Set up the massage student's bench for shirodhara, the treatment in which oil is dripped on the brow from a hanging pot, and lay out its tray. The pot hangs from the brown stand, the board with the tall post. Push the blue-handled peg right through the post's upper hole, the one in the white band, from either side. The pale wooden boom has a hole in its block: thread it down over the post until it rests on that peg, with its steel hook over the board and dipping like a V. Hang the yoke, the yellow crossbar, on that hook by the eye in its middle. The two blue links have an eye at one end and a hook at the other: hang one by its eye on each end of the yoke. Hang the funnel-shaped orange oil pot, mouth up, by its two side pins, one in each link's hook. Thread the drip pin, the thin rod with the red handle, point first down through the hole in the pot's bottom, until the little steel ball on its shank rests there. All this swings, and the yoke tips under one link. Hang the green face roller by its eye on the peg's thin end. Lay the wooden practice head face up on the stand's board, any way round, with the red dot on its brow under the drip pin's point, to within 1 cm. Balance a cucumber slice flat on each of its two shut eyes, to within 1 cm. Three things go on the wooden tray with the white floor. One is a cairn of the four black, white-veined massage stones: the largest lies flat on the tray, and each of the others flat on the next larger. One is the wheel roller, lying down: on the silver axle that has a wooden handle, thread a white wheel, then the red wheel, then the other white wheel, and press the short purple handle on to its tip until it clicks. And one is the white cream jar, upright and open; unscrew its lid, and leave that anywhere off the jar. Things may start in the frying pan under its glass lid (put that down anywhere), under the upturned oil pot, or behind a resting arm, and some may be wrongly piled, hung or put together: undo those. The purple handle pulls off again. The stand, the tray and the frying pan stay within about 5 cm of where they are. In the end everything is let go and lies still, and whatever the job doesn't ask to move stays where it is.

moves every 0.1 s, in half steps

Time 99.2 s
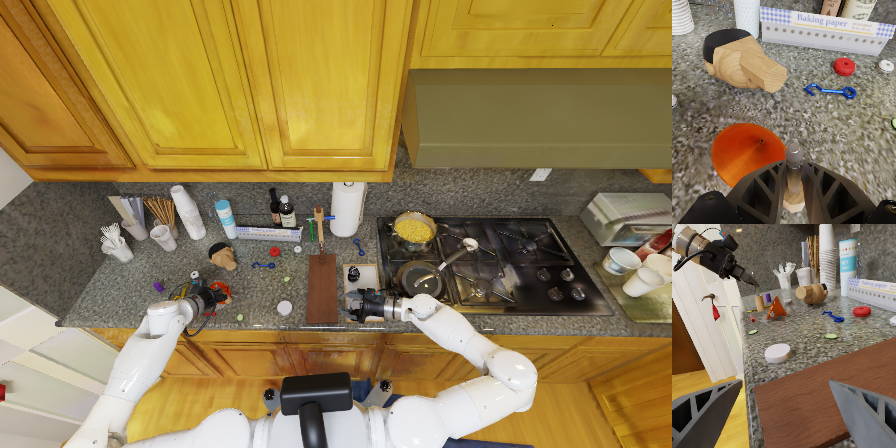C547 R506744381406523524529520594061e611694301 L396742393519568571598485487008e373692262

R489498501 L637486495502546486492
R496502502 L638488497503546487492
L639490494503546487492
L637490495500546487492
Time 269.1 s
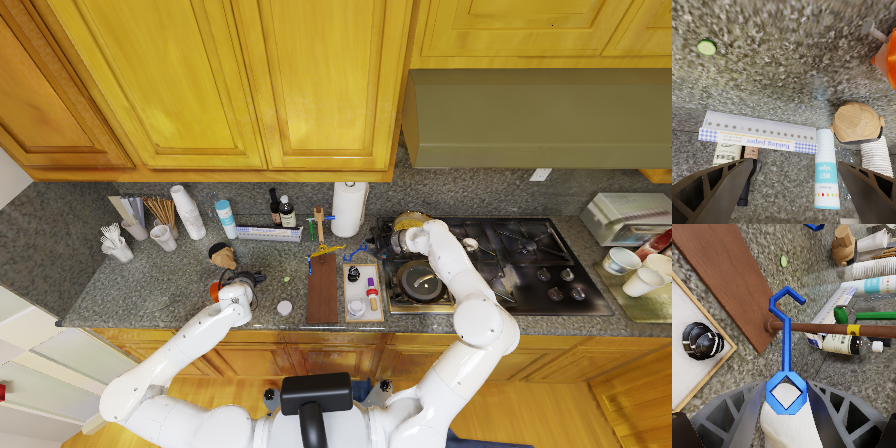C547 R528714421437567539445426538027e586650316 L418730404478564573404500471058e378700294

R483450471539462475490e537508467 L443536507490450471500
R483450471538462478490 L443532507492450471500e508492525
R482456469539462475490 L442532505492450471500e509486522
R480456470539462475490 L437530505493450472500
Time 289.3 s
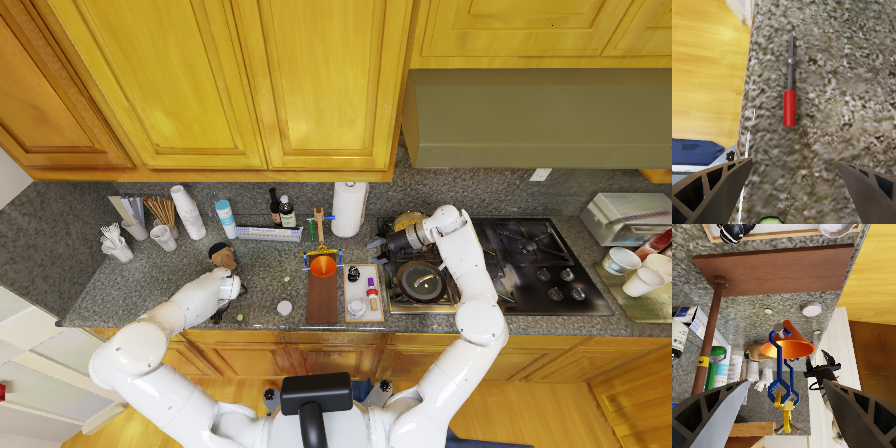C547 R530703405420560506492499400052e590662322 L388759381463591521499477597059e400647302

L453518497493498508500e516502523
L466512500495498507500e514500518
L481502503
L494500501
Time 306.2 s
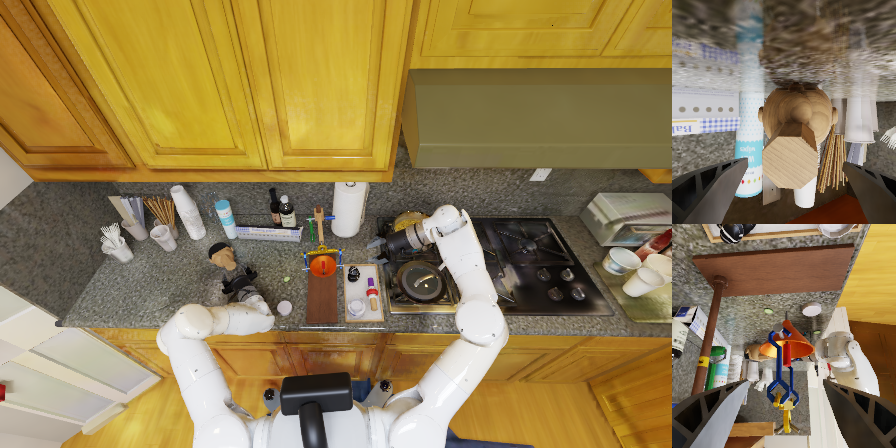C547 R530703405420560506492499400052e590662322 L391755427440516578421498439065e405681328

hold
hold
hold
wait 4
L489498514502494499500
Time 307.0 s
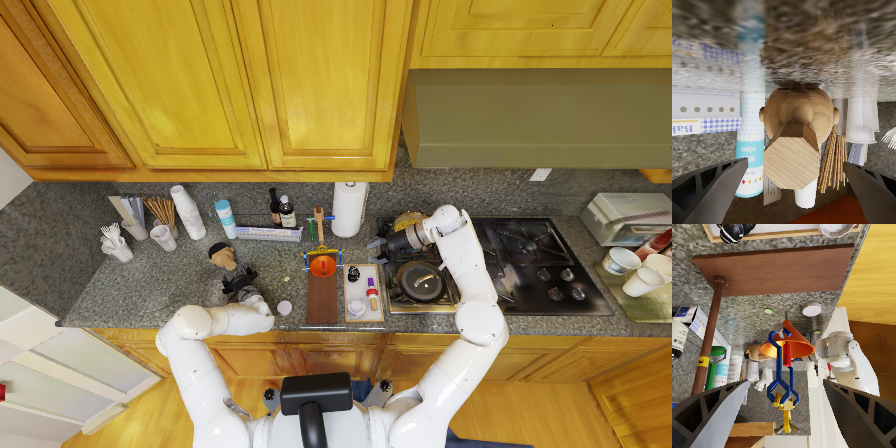C547 R530703405420560506492499400052e590662322 L390755427439516578421498438065e404682328

L482498530502488499500
L490496525502492499500
L491498522
L486504521502498499500e492526497
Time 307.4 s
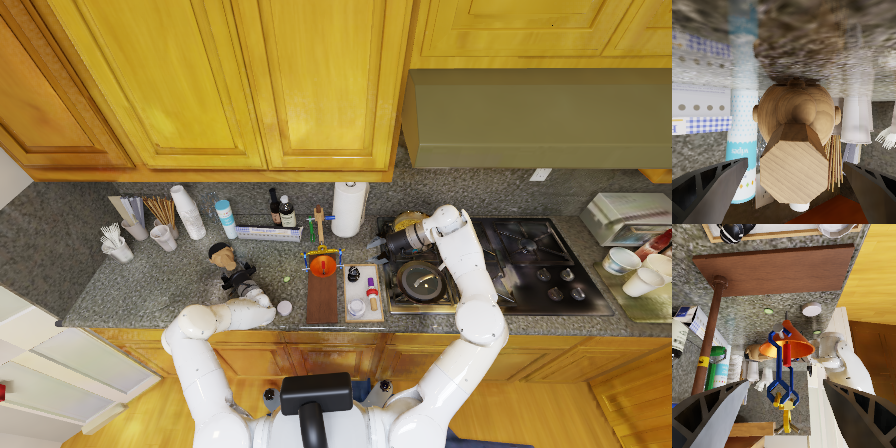C547 R530703405420560506492499400052e590662322 L388755431436516575424499435065e406685330

L485504519e489526497
L487506514
L491502514
L490502512
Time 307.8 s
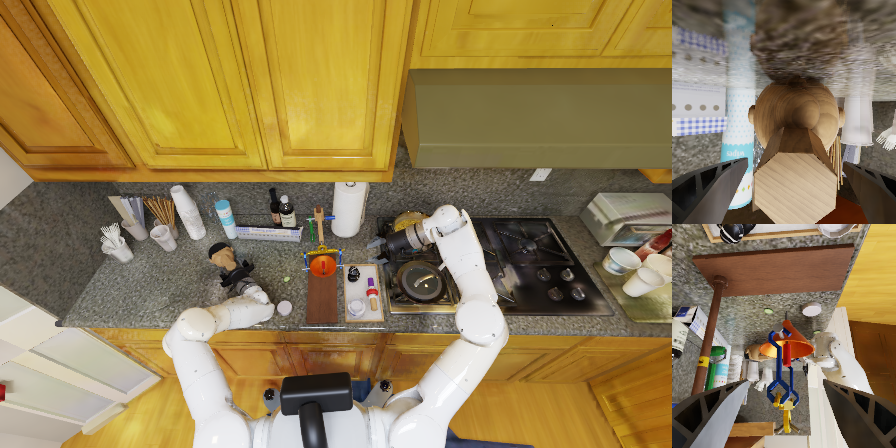C547 R530703405420560506492499400052e590662322 L385755435435515574425499434065e405689329

L490504512
L495502507
L495502507e491514496
L494504510e490516494
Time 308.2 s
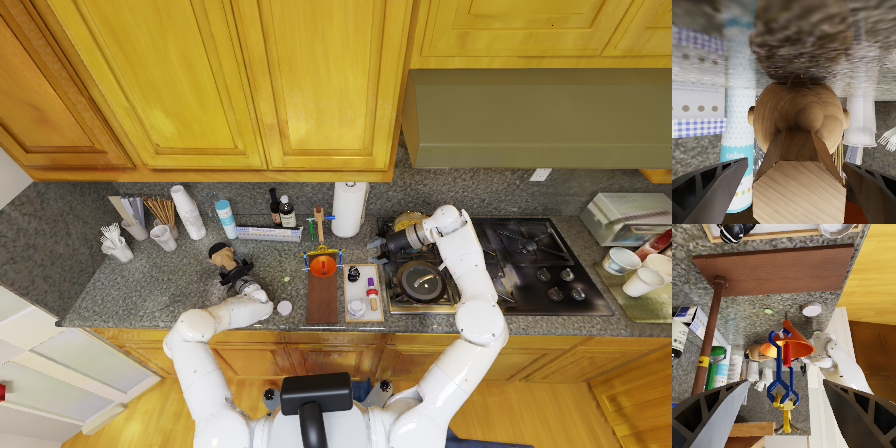C547 R530703405420560506492499400052e590662322 L383756437435515574425499434065e404690329

L491504505
L499500503500500500460
L501500502500500500460
L501500502500500500460
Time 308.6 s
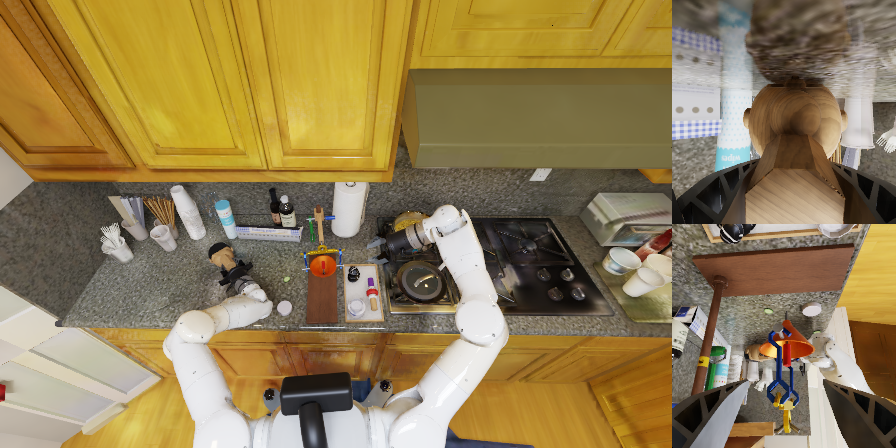C547 R530703405420560506492499400052e590662322 L382756437435516574425499434042e404692329

L501500502500500500460
L503500501500500500460
L503500501500500500460
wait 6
L503488501
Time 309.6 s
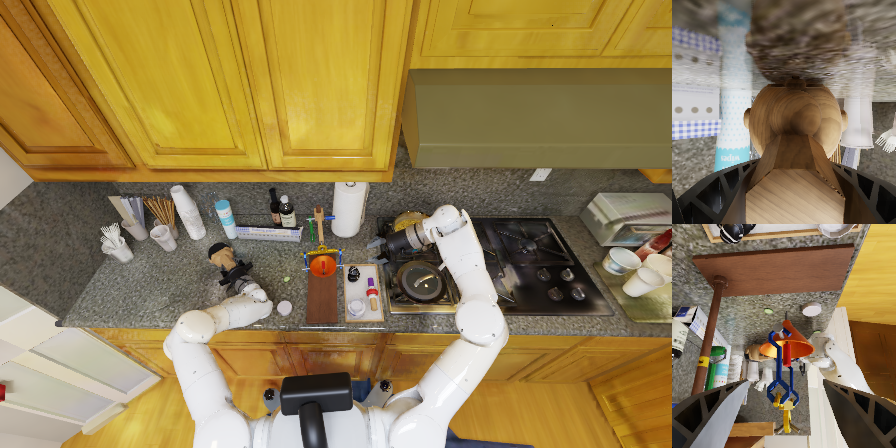C547 R530703405420560506492499400052e590662322 L382756437434516574425499434042e404692329

L503478501
L502464499
L497454495
L502450495
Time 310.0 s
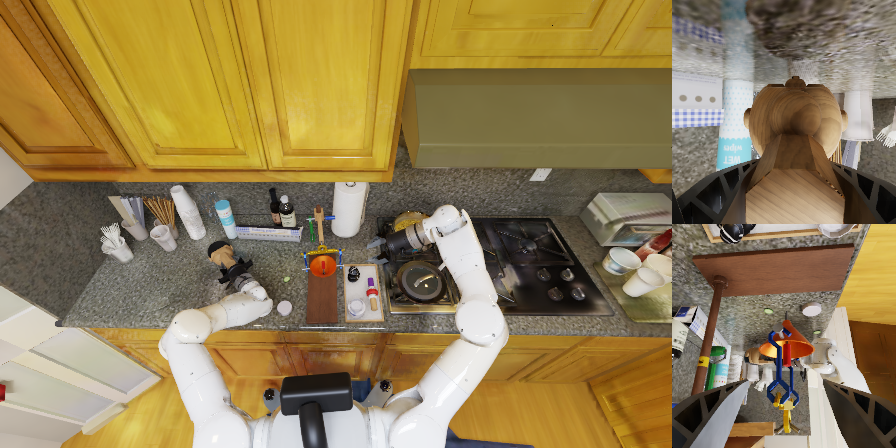C547 R530703405420560506492499400052e590662322 L384750436435517574425499434042e403687328

L504452495
L503462496
L498472496
L496482497
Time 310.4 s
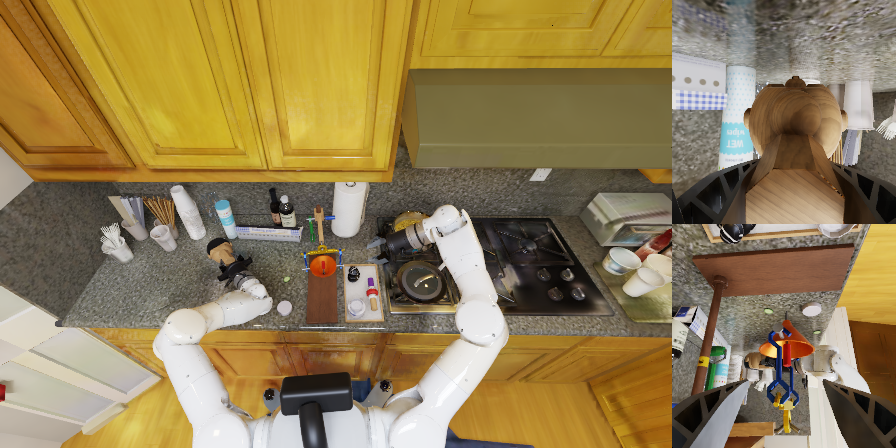C547 R530703405420560506492499400052e590662322 L385745435435516574425499434042e401684326

L496490500
L496494502
L496494502
L496494500
L496494500
L496494500
L496494502
L498494501
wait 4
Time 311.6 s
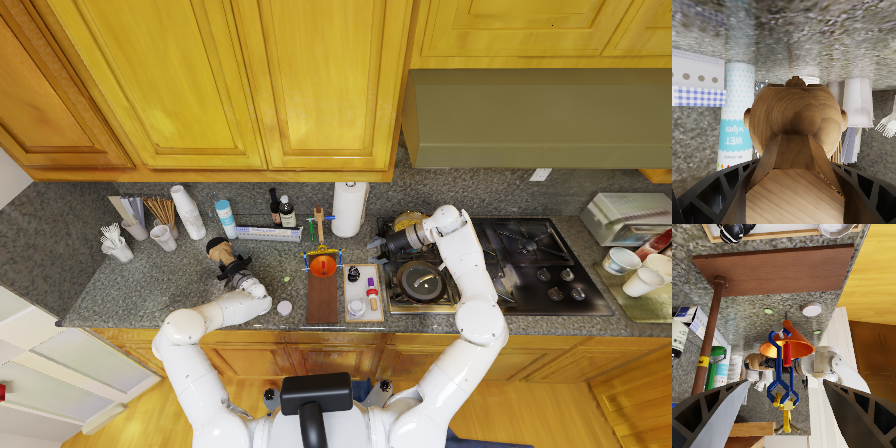C547 R530703405420560506492499400052e590662322 L385744435435516574425499434042e401683326

hold
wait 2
L510502497501506488490
L522502495502510477490
L541500492503514462490
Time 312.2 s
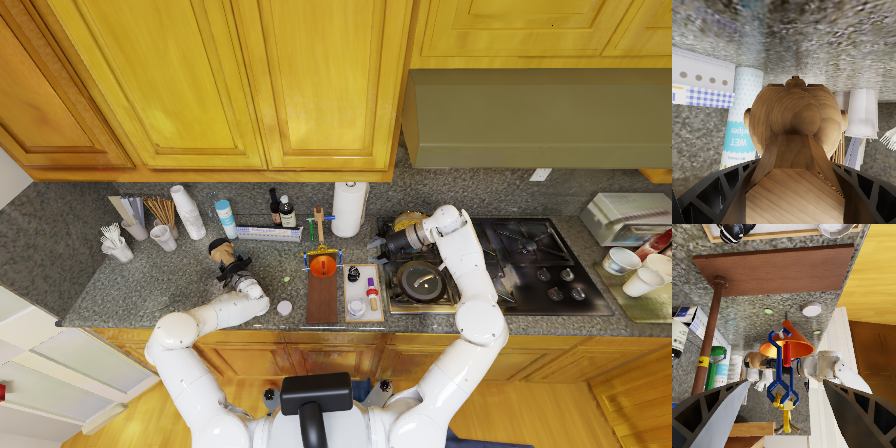C547 R530703405420560506492499400052e590662322 L387745434440522577422508437042e396682321

L558498495505520453490
L563496492506522445490
L563496492507522444490
L566494493507522444490
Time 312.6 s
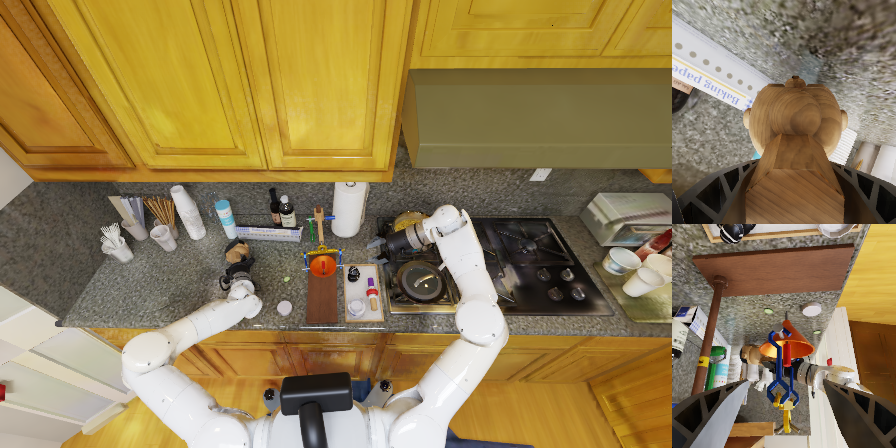C547 R530703405420560506492499400052e590662322 L399745433464538585423539450042e385684309

L565496491507522444490
L564496489507522444490
L564498489506522445490
L562498490505522444490
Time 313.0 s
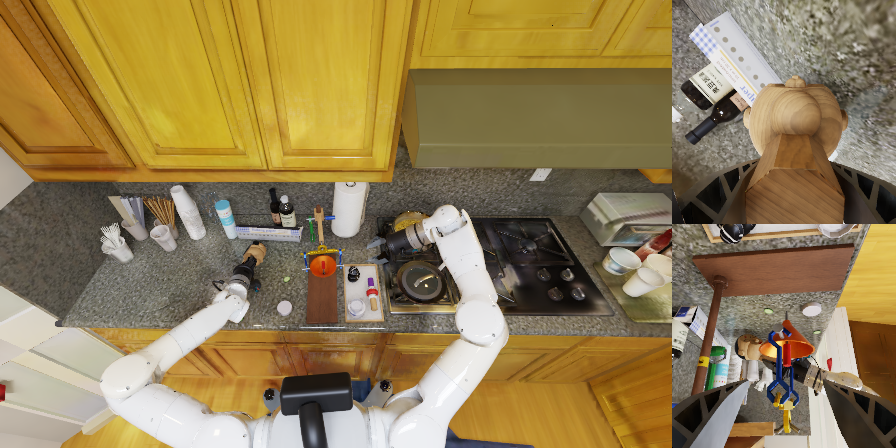C547 R530703405420560506492499400052e590662322 L412746430495543590438569463042e379689298

L560496489506520443490
L555498485506512443490
L553502481504508442490
L558504477501504441490
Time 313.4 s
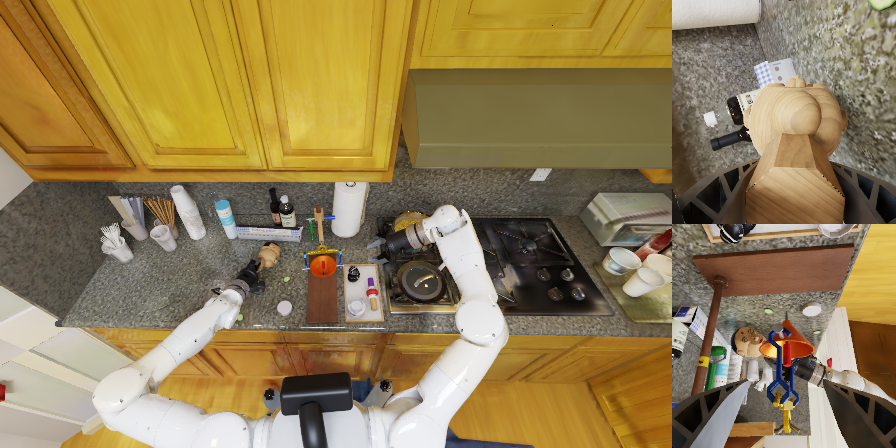C547 R530703405420560506492499400052e590662322 L423746427519537591469590469042e376693292

L556504473499500442490
L555506467498496443490
L552506466495492442490e496526484
L553508464495490442490e498526488
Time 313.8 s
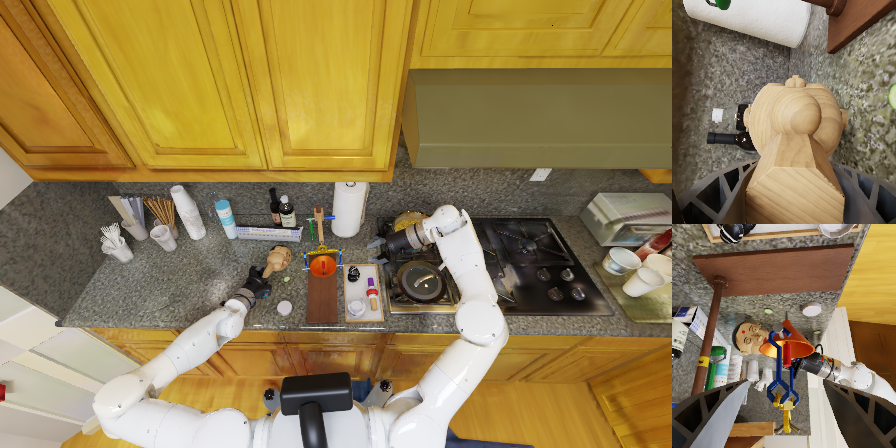C547 R530703405420560506492499400052e590662322 L432747422528531591504594467042e376696289

L555504463495490442490
L553508459492492441490
L551508460492494441490
L546510454492496441490
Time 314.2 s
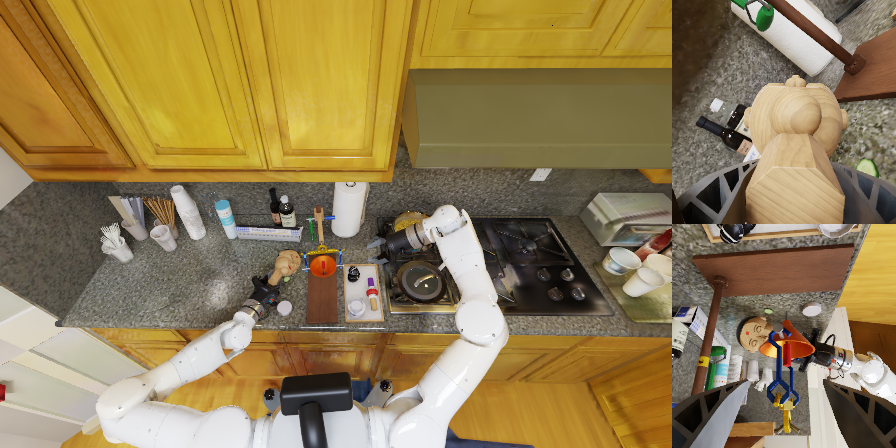C547 R530703405420560506492499400052e590662322 L443749413534521592549579463042e376700287

L543512448489498440490
L538514442486500442490
L534516440486504442490
L530518435486506442490
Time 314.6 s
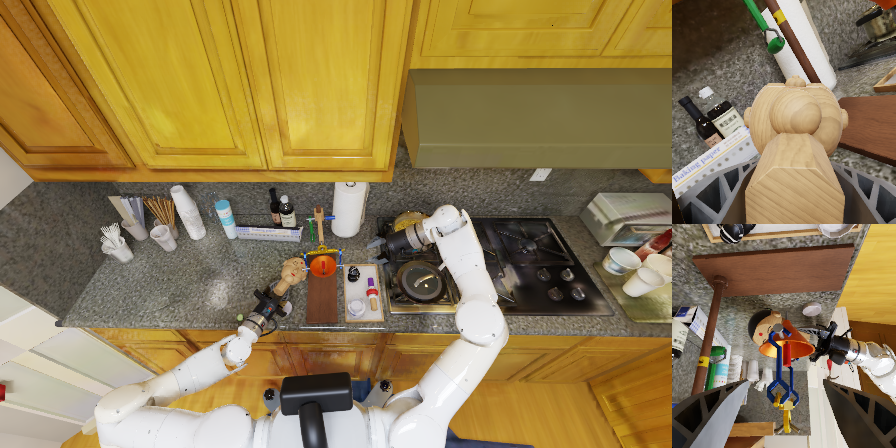C547 R530703405420560506492499400052e590662322 L451751402543513589575549457042e375701284

L526522433484508443490
L525522435484510447490
L524520438483508450490
L535522450487506457490
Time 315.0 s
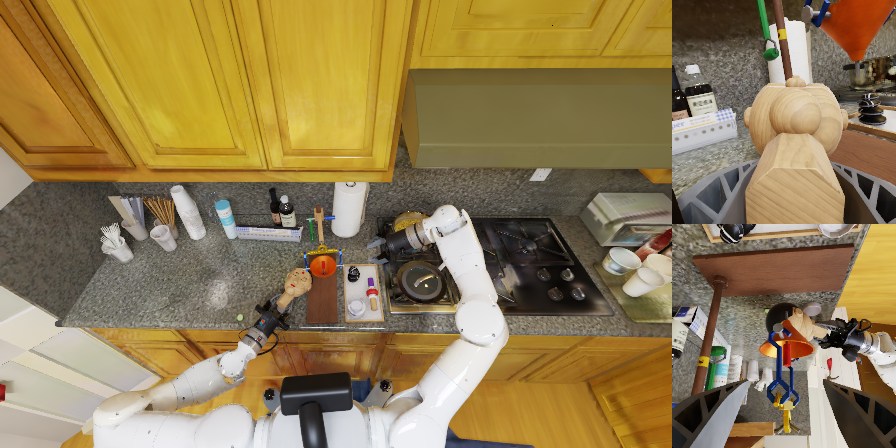C547 R530703405420560506492499400052e590662322 L456755390551505586584515448042e375703281

L549524459489506465490
L564526476493504477490
L567524490496502488490e517546534
L569518498499502494490e519548533
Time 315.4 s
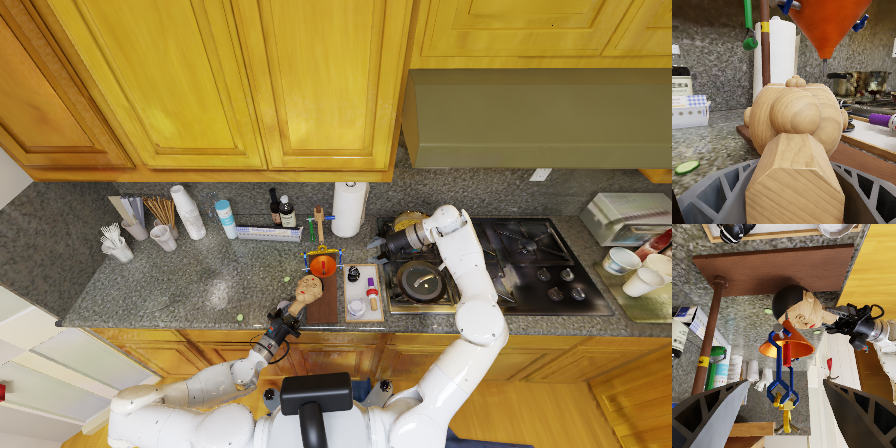C547 R530703405420560506492499400052e590662322 L467759386554502584584502446042e377708286

L561514505
L545508504
L535506502
L515500503
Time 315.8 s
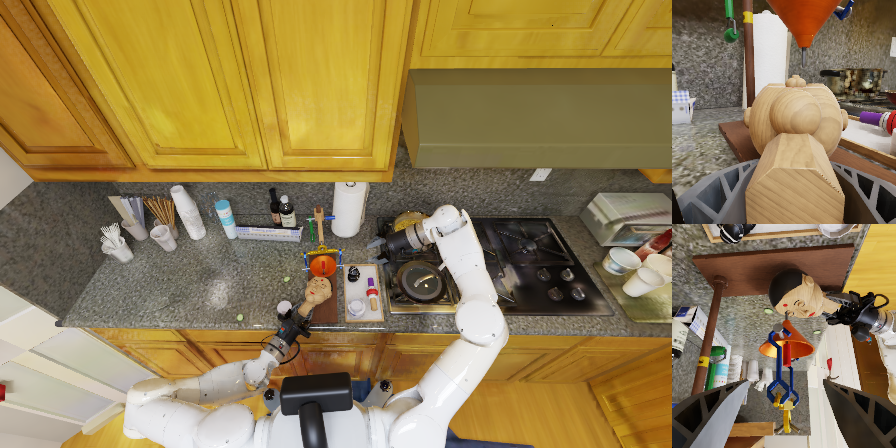C547 R530703405420560506492499400052e590662322 L476762386554502584584501446042e380714292

L507496501
L500496500
L500496500
L500496500
L501496502
L501496502
L500496500
L502496499
L502496499
L503496501
L503496501
L500496500
L500496500
L503496501
L503496501
L502496499
L502496499
L503496501
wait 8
L503504501
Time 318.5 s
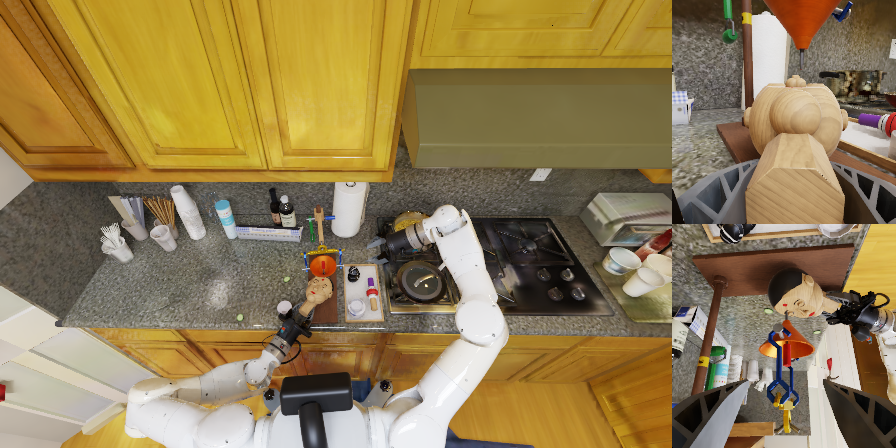C547 R530703405420560506492499400052e590662322 L477762386554501584584501446042e381715292

L507508501503500501490
L508512503
L506510504
L504512503503500501490
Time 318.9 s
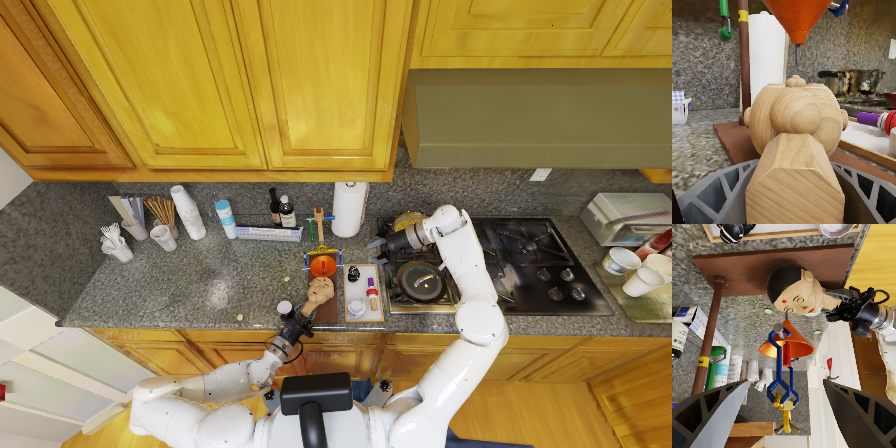C547 R530703405420560506492499400052e590662322 L478763387554500584584502446042e382717294

L504514500
L502512499
L500510500
L500512500
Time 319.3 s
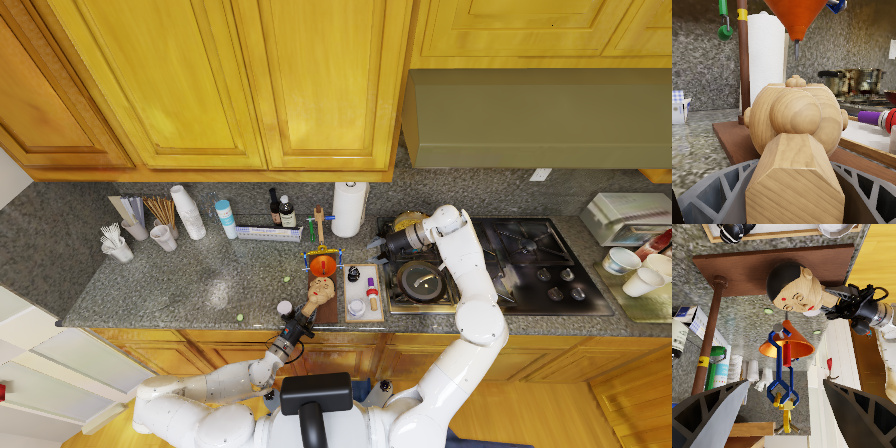C547 R530703405420560506492499400052e590662322 L479765387554499584584502446042e383718295

L499514498
L499514498
L499510498
L499508498
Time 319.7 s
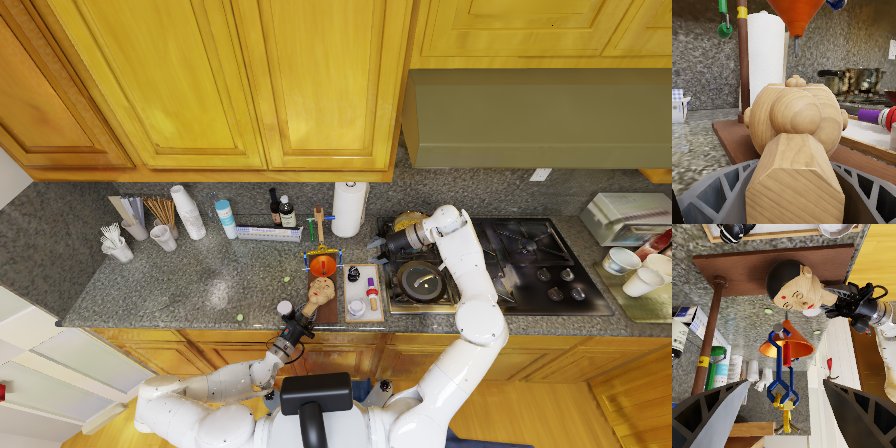C547 R530703405420560506492499400052e590662322 L479766387554498584584502446042e383719295

L499508498
L499508498
L499508498
L499508498
L499508498
L500500500
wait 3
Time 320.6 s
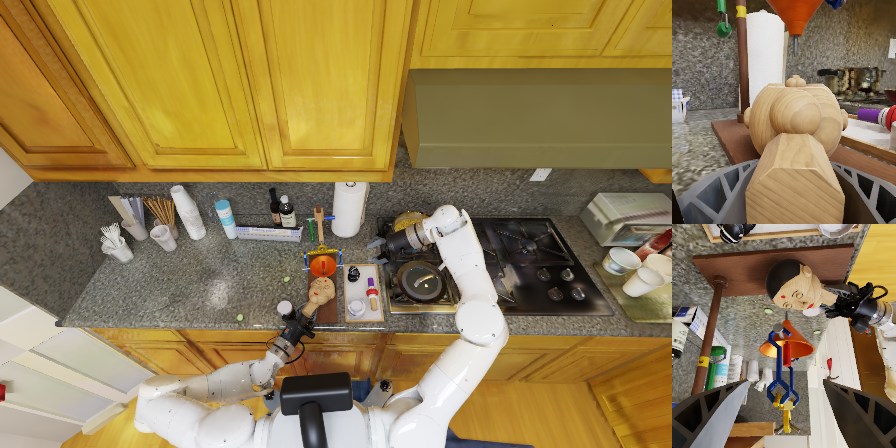C547 R530703405420560506492499400052e590662322 L479766387554499584584502446042e383719295

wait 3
L500500500502500499519
L500500500502500499519
L500500500500500500516
hold
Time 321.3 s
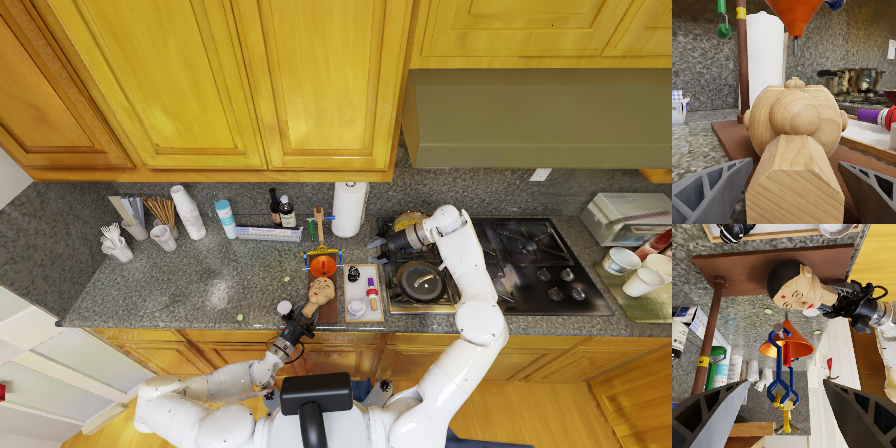C547 R530703405420560506492499400052e590662322 L479766387554499584584502446059e383719295

hold
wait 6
L495480496
L493458490
L487442489
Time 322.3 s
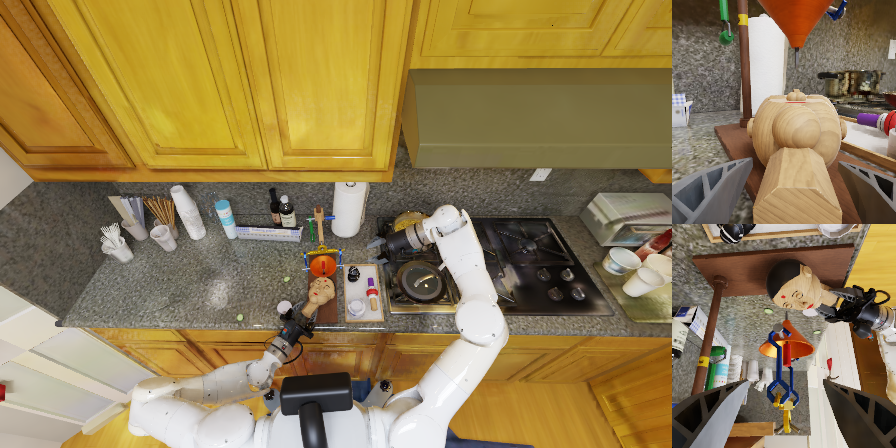C547 R530703405420560506492499400052e590662322 L478761386554500584584502446059e381715292

L482440487
L465448484499498498500
L453456484496496500500
L424484479487490505500
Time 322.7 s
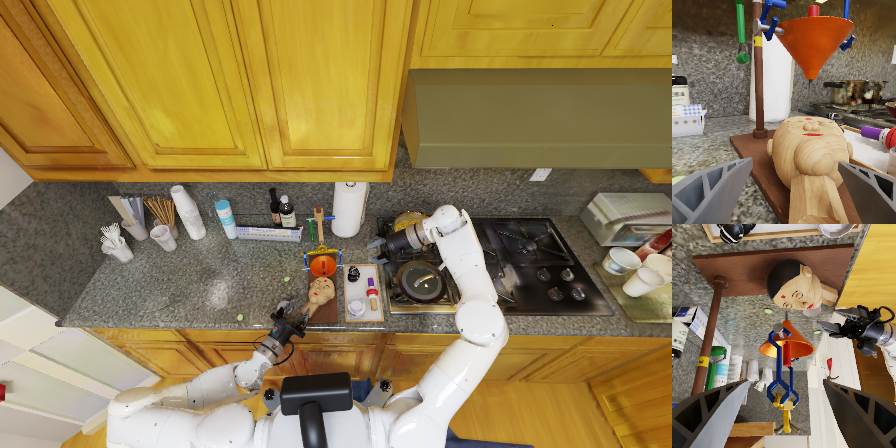C547 R530703405420560506492499400052e590662322 L469753383552503585585501448059e376706283

L400506475481484507500
L383522470477480507500
L380526467475482508500
L378528468475482508500
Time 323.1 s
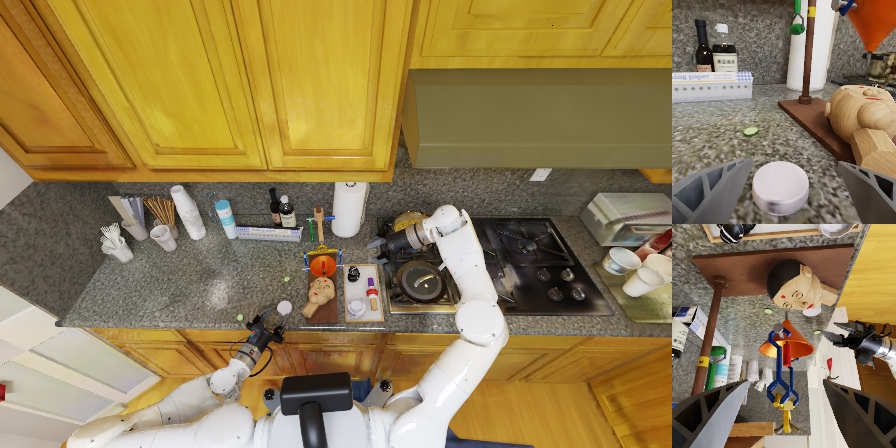C547 R530703405420560506492499400052e590662322 L445758377540521589591498460059e373693265

L377524471476480510500
L380522472478480509500
L381520474478482509500e518442448
L394520478480484508500e517448462
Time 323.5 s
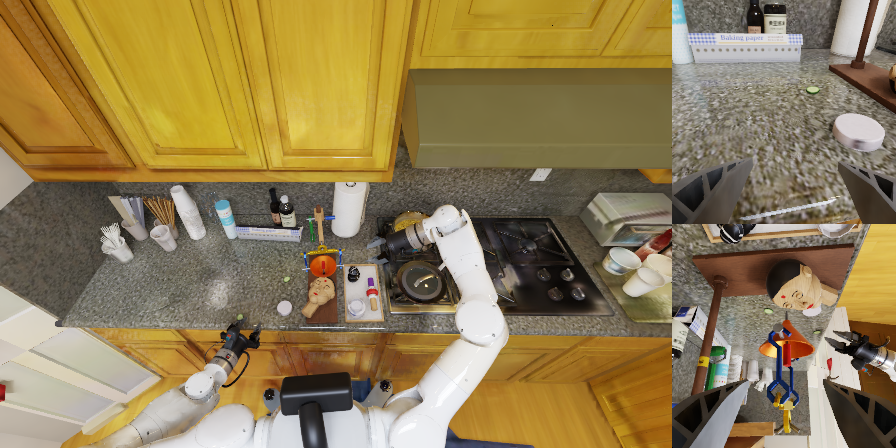C547 R530703405420560506492499400052e590662322 L421763371526538589596497473059e376682251

L404520480481486507500
L426516482485488506500
L435512486489490505500
L458508492493494504500
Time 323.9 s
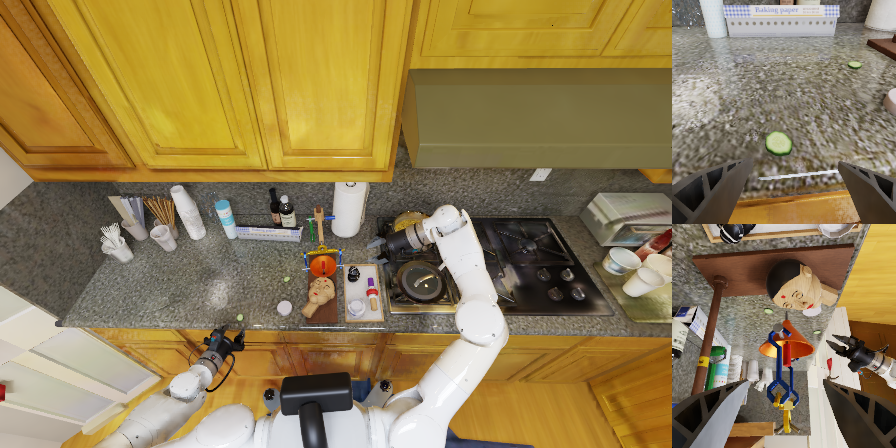C547 R530703405420560506492499400052e590662322 L407767367518548586598498480059e379677246

L466506495495496503500
L485502497
L491500500
hold
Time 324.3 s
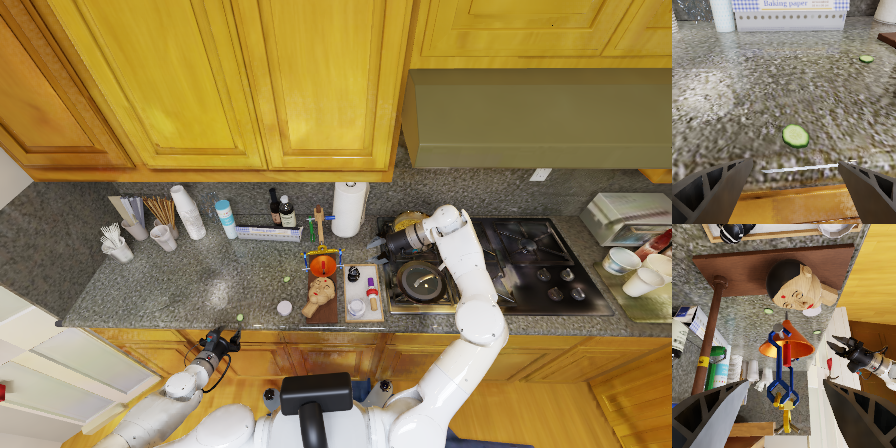C547 R530703405420560506492499400052e590662322 L404767366517550585598499482059e379676246

hold
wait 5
L504508516498500501485
L508516532498500501485
L509514540501500502490
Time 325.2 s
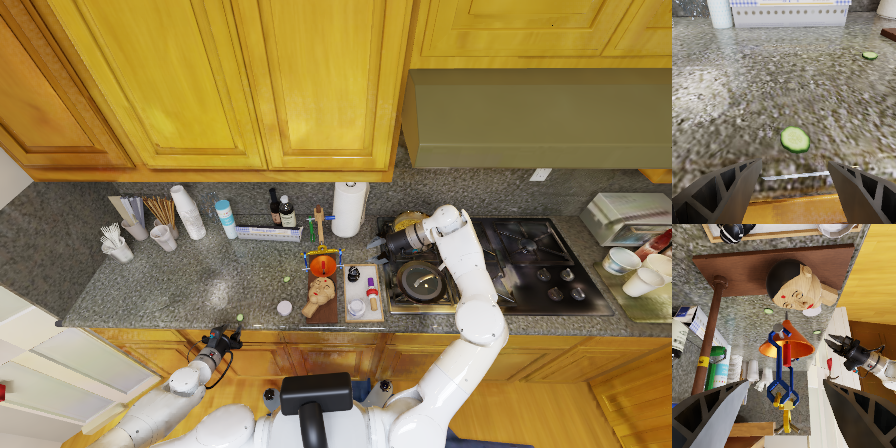C547 R530703405420560506492499400052e590662322 L405770370516551585598499482045e377679249

L505512536
L503508528
L501506524
L501504520
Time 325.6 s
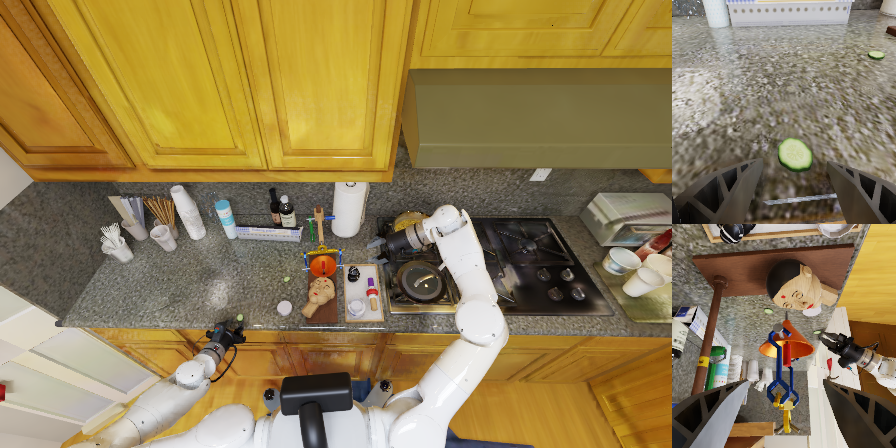C547 R530703405420560506492499400052e590662322 L405772375516551585598500481044e375683253

L502504517
L500502513
L500502513
L501502515
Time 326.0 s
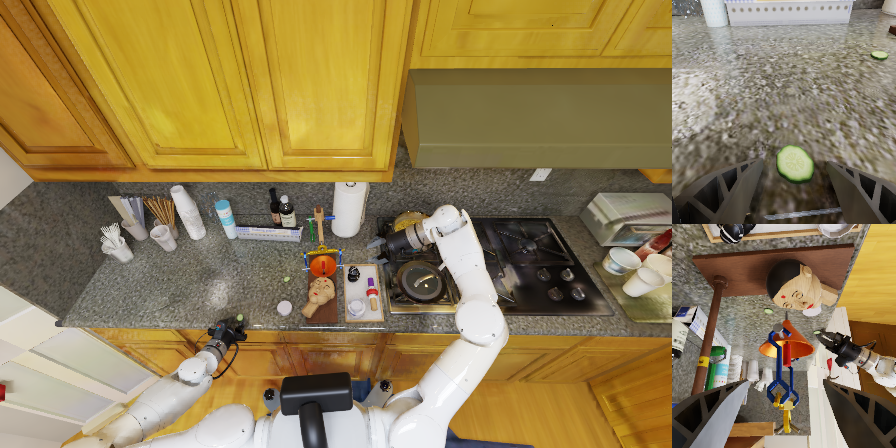C547 R530703405420560506492499400052e590662322 L406773378516551585598500481044e375685256

L501502515
L500500509
L497498504
hold
